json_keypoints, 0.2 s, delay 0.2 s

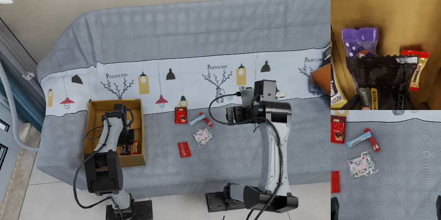R 273 -271 303, 48 1 -88, 2 -100 -1, 98. L 295 226 84, -5 2 -100, 0 -100 -2, 38. Camera -89 48 985, 53 -3 -85, -10 -99 -3
{"right": {"points": [216.1, -272.8, 408.8, 272.2, -212.0, 303.7, 274.1, -330.2, 302.8]}, "left": {"points": [300.2, 224.3, 203.7, 294.8, 197.3, 83.4, 294.8, 254.9, 84.3]}}

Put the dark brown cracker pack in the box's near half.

{"right": {"points": [215.9, -272.8, 408.9, 272.1, -212.0, 303.9, 273.9, -330.2, 302.9]}, "left": {"points": [305.1, 228.6, 195.5, 302.4, 202.8, 75.3, 302.8, 256.3, 75.7]}}
